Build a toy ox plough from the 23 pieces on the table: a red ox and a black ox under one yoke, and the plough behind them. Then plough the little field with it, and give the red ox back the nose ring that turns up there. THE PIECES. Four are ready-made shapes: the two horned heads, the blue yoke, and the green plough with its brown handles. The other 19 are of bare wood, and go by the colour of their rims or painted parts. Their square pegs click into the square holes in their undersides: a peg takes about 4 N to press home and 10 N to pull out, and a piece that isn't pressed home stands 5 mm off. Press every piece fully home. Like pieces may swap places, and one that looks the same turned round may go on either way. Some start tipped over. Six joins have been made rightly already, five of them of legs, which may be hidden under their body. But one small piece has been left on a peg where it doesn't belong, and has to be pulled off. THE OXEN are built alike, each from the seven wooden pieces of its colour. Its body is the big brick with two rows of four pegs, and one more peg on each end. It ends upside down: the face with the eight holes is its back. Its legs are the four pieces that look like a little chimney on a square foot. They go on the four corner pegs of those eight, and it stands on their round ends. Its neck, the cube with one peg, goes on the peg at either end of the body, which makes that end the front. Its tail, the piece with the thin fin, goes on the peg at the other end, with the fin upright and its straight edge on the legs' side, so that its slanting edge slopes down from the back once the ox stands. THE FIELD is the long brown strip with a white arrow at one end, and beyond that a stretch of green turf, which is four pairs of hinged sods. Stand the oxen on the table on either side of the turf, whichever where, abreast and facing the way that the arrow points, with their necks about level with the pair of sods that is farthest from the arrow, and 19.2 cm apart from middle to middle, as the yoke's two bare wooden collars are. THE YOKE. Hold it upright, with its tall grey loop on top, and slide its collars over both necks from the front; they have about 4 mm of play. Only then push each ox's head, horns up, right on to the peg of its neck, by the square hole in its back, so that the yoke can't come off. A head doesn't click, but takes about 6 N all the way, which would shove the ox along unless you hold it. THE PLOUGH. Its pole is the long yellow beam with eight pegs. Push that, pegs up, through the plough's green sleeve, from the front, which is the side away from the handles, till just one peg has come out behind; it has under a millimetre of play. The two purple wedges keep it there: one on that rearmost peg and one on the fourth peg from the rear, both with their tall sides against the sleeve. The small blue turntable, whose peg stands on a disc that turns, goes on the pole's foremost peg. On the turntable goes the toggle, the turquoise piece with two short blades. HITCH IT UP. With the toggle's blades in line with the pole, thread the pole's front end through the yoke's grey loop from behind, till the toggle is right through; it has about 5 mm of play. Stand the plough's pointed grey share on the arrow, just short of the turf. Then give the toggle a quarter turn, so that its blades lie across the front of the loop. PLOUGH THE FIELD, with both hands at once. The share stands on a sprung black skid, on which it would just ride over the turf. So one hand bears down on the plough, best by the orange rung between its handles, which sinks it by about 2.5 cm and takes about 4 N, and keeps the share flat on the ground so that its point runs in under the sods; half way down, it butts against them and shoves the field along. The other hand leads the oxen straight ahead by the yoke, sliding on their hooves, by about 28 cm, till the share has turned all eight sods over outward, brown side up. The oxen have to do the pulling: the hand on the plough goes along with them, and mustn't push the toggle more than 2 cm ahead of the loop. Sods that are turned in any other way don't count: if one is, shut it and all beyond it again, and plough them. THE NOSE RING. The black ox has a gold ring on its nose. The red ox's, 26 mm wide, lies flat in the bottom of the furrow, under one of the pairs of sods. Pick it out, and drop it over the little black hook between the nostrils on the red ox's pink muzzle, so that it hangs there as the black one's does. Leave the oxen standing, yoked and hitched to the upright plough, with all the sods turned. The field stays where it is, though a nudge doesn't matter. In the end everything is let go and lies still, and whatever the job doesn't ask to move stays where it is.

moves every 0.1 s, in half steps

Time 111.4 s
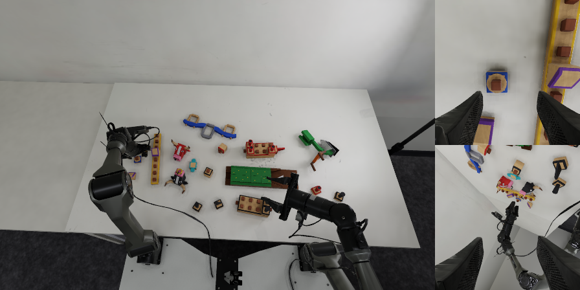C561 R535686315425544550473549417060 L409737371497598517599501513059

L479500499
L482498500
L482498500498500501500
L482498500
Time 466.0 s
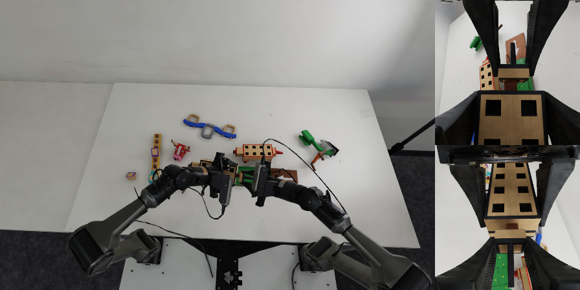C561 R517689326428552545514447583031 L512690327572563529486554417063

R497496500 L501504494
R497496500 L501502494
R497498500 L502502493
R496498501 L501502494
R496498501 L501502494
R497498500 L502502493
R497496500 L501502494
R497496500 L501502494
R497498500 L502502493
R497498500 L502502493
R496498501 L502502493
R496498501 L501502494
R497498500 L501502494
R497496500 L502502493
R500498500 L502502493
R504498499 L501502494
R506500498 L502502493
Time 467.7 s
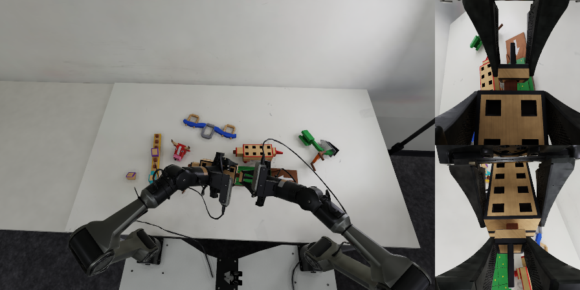C561 R517689326428552545514446583031 L512690328572563529486555417063

R507502496 L502502493
R505502496 L502502493
R505502496 L501502494
R505502496 L501502494
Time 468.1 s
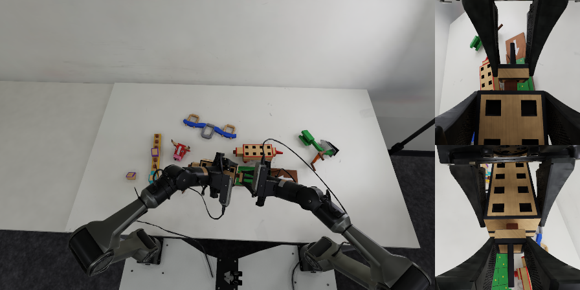C561 R517689326427552545513447583031 L512690327572563529486555417063

R505502496 L501502494
R505502496 L501502494
R505500496 L501502494
R505500496 L501502494
R503500497
R504498499
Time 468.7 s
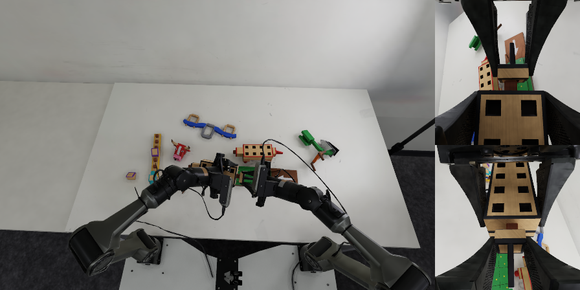C561 R517689326427553544513447584031 L512691327572563529486554417063

R504498499
R503498497
R503496497
R503496497 L498496501
R502496496 L498496501
R502496496 L498496501
R500496497 L498496501
R499494496 L500496503
R499494496 L500498503
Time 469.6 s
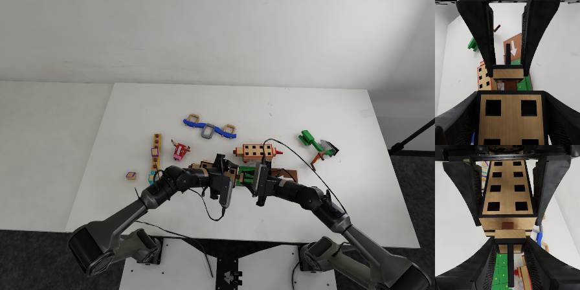C561 R518689326428553545514447584031 L512691326572563528485554417063

R498492494 L498496504
R498492494 L498496504
R497492497 L498496504
R497490497 L499496506
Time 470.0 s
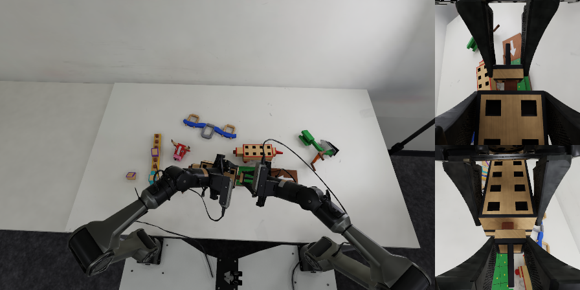C561 R518690326428553545514448584031 L512691326572563528485554417063

R497490497 L499496506
R497490497 L499494506
R497490497 L499494506
R497490497 L499494506
R497490497 L499496506
R497492497 L499496506
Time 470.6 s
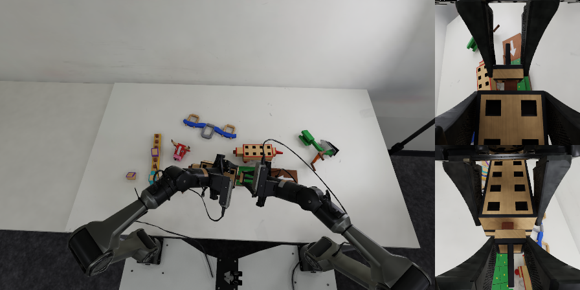C561 R518690326428553545514447584031 L512691326572563528485554417063

R499492498 L499496506
R499492498 L499496506
R499494498 L499496506
R499494498 L499496506
R499494498 L499496506
R499494498 L499496506
R499494498 L499496506
R499494498 L499498506
R499494498 L499498506
R499496498 L499498506
R499496498 L499498506
R499496498 L498498504
R499496498 L498500504
R497496497 L500500503
R497498497 L498500504
R499498498 L498500504
hold
L500500503
L500500503
R502496496
R506496495499498498490
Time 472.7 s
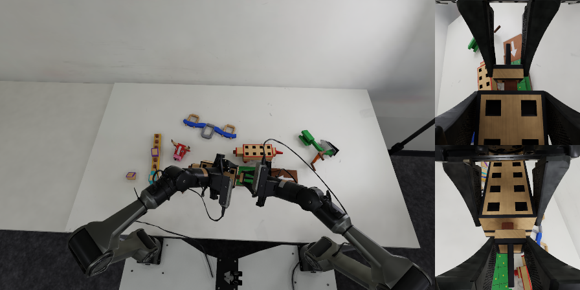C561 R518689326428552546514447583031 L512690326573563528485554417063

R508496494
R512498493 L500502503
R511500494 L498504504
R509504495 L498504504
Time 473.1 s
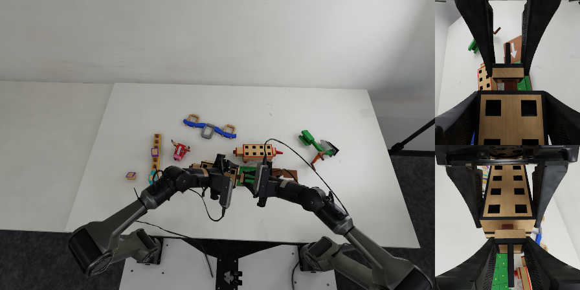C561 R518687325427552545513447583031 L512690326573562527485554417063

R507506496 L497504505
R507506496 L495504507
R506506498 L495504507
R506506498 L495506507
R507508499 L495506507
R506508498 L495506507
R507508499 L495506507
R507508499 L495506507
R506508501 L495506507
